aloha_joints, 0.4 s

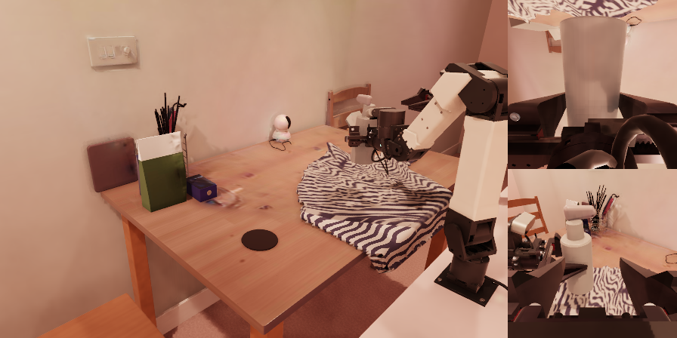R joints 35 72 45 16 -8 -2, 327 -39 284, 71 68 -18, 69 -72 0, 63. L joints -27 93 39 47 12 1, 398 68 202, 78 -62 -12, 62 78 -1, 67. Camera -137 1023 516, 68 -63 -39, -68 -73 0
[-0.468, 1.620, 0.682, 0.820, 0.212, 0.020, 0.77, 0.612, 1.261, 0.793, 0.284, -0.139, -0.030, 0.72]

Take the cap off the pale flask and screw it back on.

[-0.335, 1.545, 0.594, 0.831, 0.267, 0.026, 0.30, 0.583, 1.100, 0.686, 0.226, -0.050, -0.013, 0.72]
